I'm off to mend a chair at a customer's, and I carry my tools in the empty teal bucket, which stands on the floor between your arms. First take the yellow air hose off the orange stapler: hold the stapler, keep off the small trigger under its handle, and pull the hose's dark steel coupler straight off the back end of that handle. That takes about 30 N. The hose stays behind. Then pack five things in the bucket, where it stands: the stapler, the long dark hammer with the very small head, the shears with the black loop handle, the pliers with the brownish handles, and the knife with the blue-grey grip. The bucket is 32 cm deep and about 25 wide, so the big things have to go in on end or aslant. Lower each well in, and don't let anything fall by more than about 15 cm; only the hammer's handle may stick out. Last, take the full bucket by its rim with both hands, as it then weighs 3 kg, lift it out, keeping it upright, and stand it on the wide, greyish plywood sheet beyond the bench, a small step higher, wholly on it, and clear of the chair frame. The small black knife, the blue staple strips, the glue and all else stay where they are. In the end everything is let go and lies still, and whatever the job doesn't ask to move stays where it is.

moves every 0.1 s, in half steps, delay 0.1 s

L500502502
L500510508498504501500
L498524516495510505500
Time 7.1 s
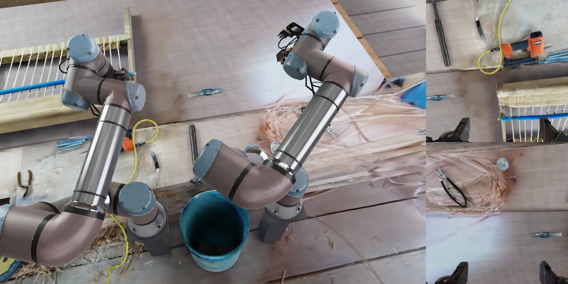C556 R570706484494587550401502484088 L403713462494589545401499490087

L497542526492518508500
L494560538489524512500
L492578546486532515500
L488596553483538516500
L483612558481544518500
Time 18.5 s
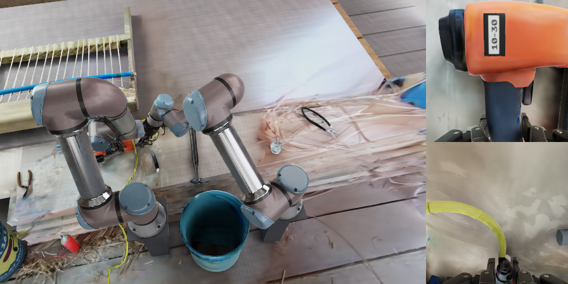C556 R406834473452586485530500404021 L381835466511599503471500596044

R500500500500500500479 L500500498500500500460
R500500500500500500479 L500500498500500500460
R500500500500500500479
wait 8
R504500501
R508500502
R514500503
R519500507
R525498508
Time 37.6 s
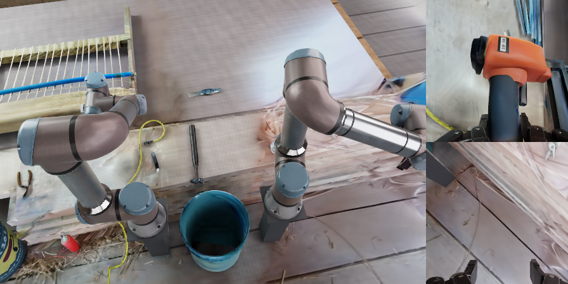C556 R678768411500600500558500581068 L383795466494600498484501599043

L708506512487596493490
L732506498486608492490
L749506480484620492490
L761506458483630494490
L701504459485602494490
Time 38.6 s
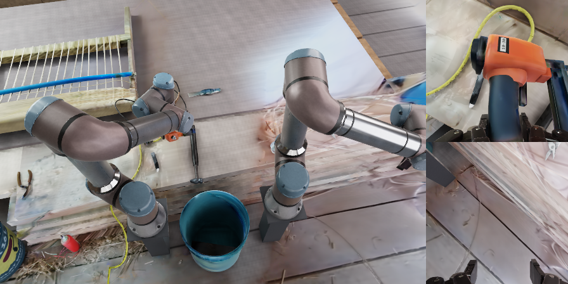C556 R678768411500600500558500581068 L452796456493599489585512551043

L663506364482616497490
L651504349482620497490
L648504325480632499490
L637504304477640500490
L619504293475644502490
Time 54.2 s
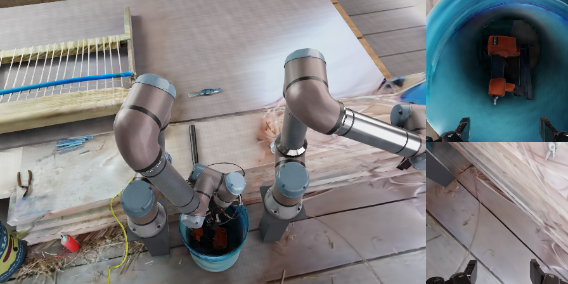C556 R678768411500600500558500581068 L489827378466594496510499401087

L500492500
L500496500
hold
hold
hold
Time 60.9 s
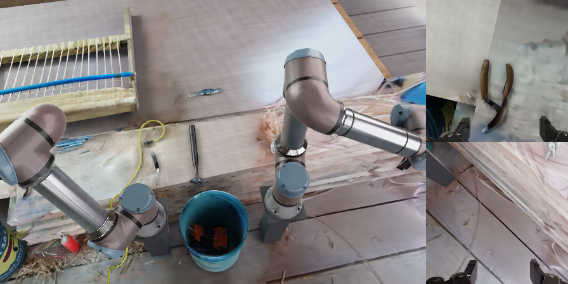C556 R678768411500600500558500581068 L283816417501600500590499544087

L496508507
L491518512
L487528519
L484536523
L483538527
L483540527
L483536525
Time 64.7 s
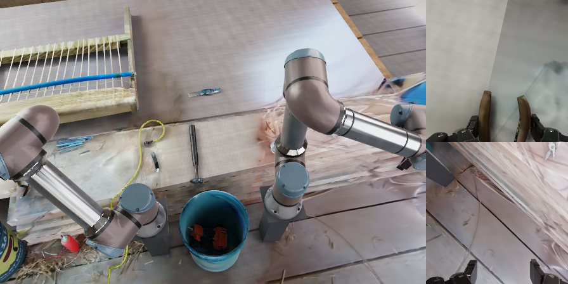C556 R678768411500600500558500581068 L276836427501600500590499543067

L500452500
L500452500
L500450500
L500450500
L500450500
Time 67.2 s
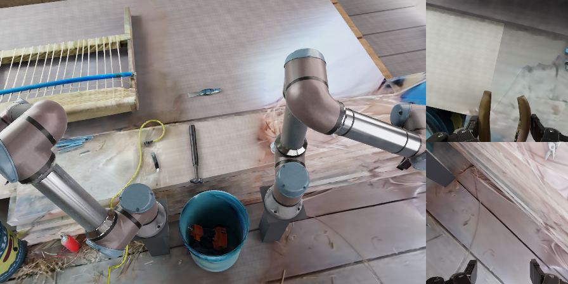C556 R678768411500600500558500581068 L276802427501600500590500543067

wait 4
L503502505
L511502519500504500490
L528500544500510500490
L547498574500518500490
L570496607500526500490
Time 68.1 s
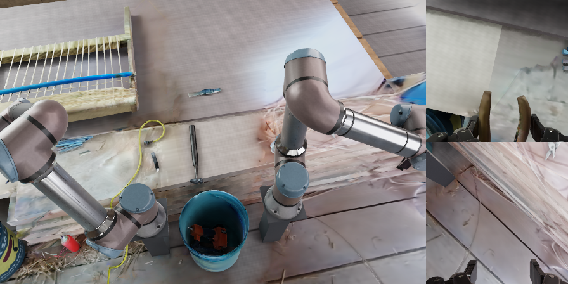C556 R678768411500600500558500581068 L277802429500600500591500541067

L597494637502534500490
L625494662502542499490
L655492683502550499490
L686492699502556499490
L652492655502546499490
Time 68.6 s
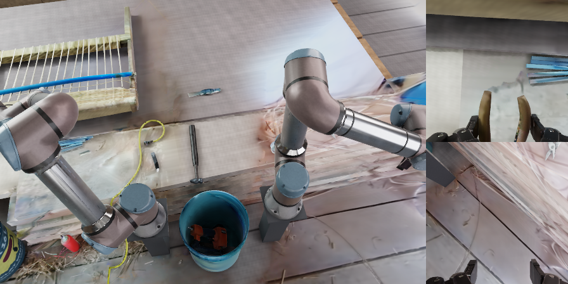C556 R678768411500600500558500581068 L292801450501600500597499524067

L677492661502550499490
L706492663502556499490
L671494629500546498490
L710494639500554498490
L747494640501562496490
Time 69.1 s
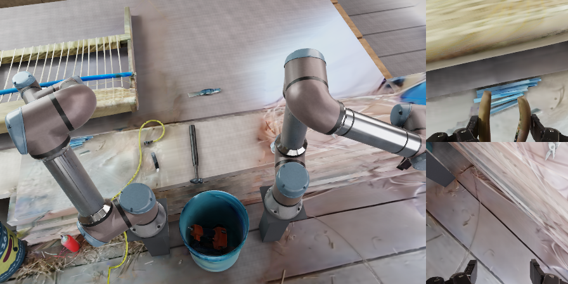C556 R678768411500600500558500581068 L319800475501600501600499497067

L705494611500550498490
L746494611501560496490
L784494602501568496490
L734496577501556496490
L776496567503566497490
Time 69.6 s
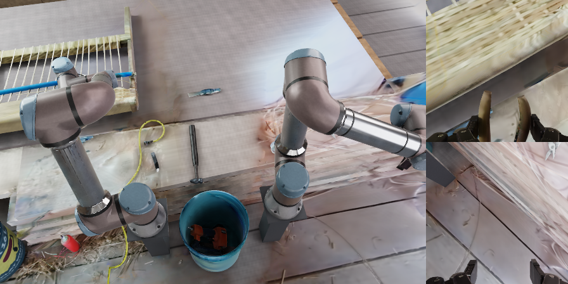C556 R678768411500600500558500581068 L359799495503600501593497464067

L704498542500548498490
L752496534501560496490
L793498516501570496490
L746498508501558496490
L784498487501570496490
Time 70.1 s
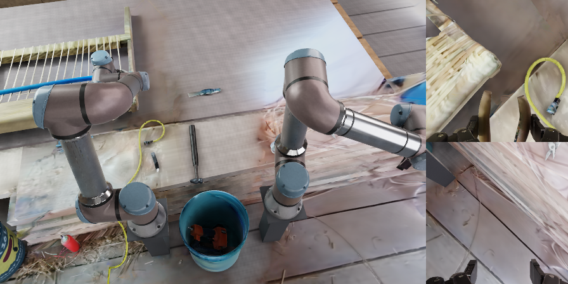C556 R678768411500600500558500581068 L392798501505600500580496440067

L709500482500552498490
L748500459500564498490
L781502428501574496490
L729502435500562498490
L756502403499572496490
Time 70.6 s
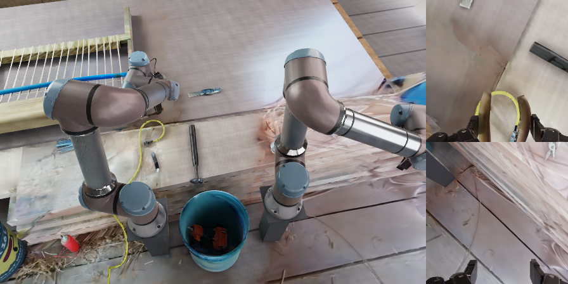C556 R678768411500600500558500581068 L435798496506600499552496415067

L685502422499552498490
L712502390499564496490
L729504357499574496490
L685504376499562498490
L698506342499572498490
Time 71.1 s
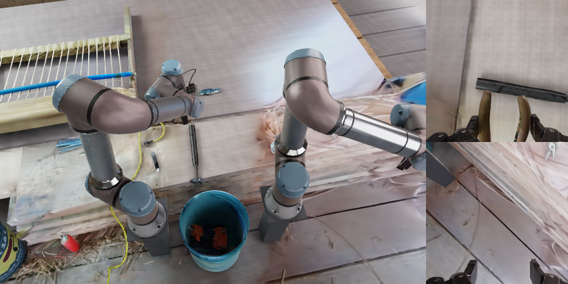C556 R678768411500600500558500581068 L468798481507600496521495402067

L694508315499578498490
L651508347499562498490
L652508318497570497490
L643510297497574497490
L639512267497584497490
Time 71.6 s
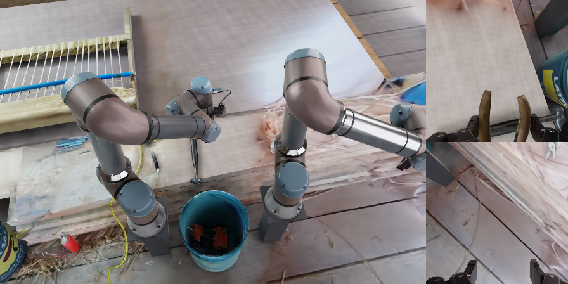C556 R678768411500600500558500581068 L491799459506600494489494401067

L602510312497568497490
L586512301497570497490
L569514295497572497490
L559516280497576497490
L544516272497580497490
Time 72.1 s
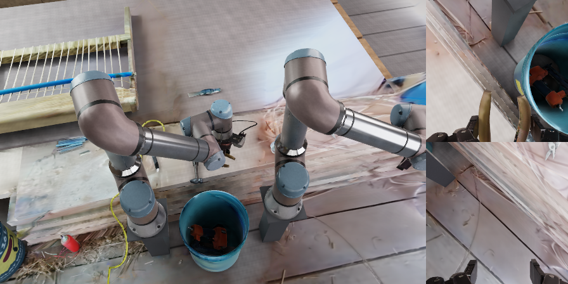C556 R678768411500600500558500581068 L508801428504599490453493412067

L525518275497580497490
L507518287497576497490
L493518304496572499490
L483518324496566499490
L476516345498562500490
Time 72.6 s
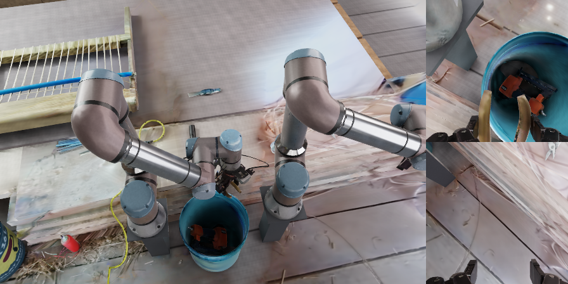C556 R678768411500600500558500581068 L512804393501599487420493441067

L470514366498554500490
L469512387498548500490
L470512408498540500490
L475510429498530500490
L482508450498522500490
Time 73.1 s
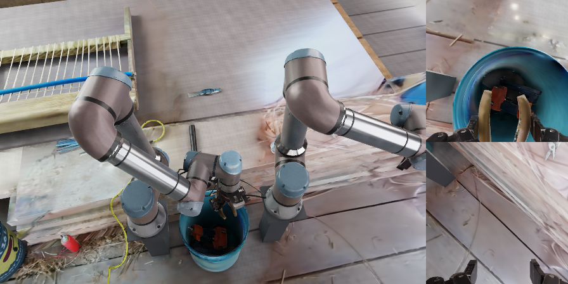C556 R678768411500600500558500581068 L508806375498599486407493463067

L487504470498514500490
L492502483500508500490
L496502491
L497502495
hold
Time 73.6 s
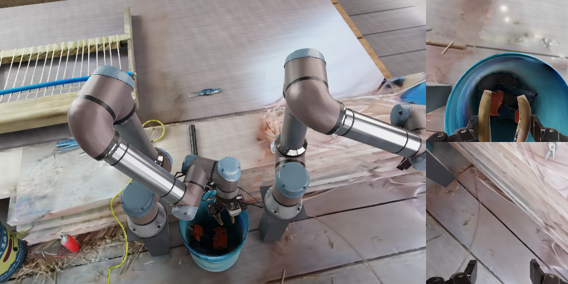C556 R678768411500600500558500581068 L507806371497599486405493469067

hold
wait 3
L500512500
L500524500
L500534500
L500542500
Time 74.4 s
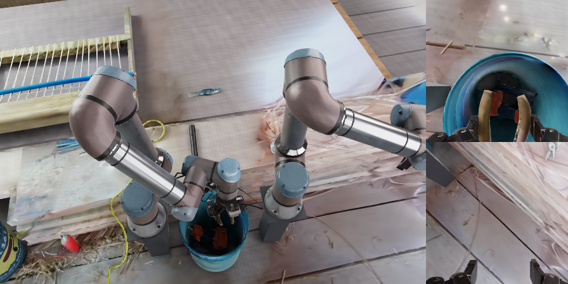C556 R678768411500600500558500581068 L506807371497599486405493469067

L500546500
L500548500
L500548502
L500544502
L500544502
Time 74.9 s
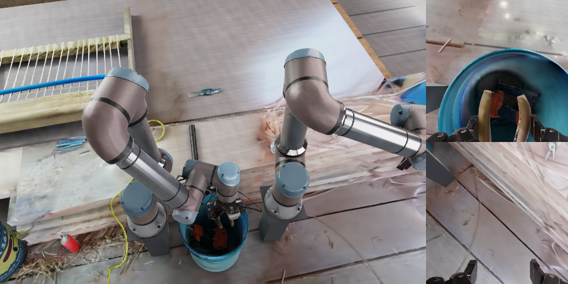C556 R678768411500600500558500581068 L506815371497599486405493469067

L500544500
L500546500
L500548500
L500548500
L500550500
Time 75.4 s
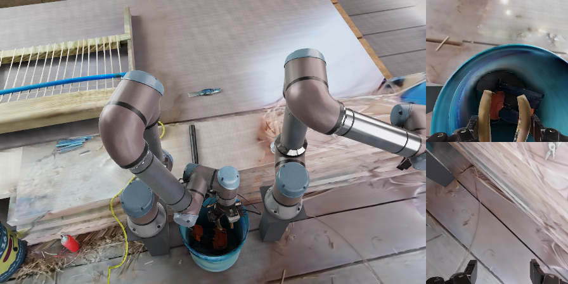C556 R678768411500600500558500581068 L506822371497599486405493469067

L500550500
L500544502
L500544502
L500544502
L500546500
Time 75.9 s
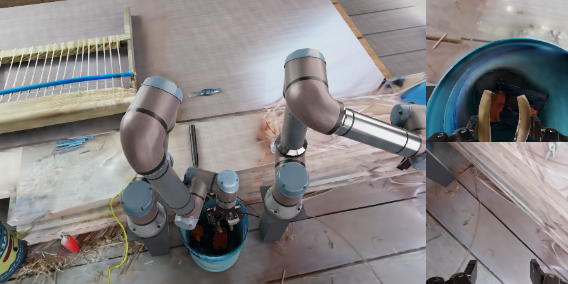C556 R678768411500600500558500581068 L506828371497599486405493469067

L500548500
L500548500
L500550500
L500550500
L500544500
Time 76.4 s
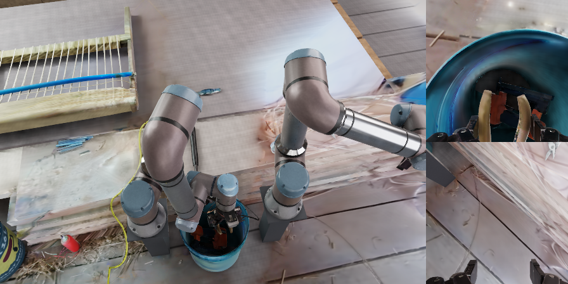C556 R678768411500600500558500581068 L506836371497599486405493469067

L500544502
L500544502
L500546502
L500548500
L502550500
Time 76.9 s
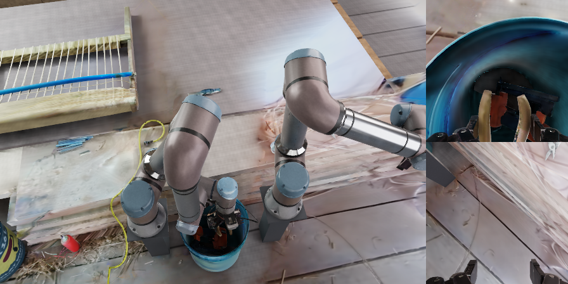C556 R678768411500600500558500581068 L506843371497599487405493469067

L502550500
L502550500
L502544500
L502544500
L500544500
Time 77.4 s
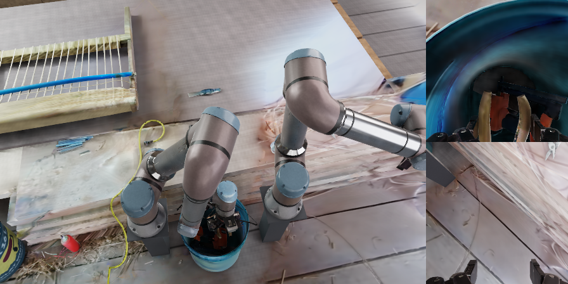C556 R678768411500600500558500581068 L506849371497599487405493469067

L500546500
L500548500
L502550500
L502550500
L502550500
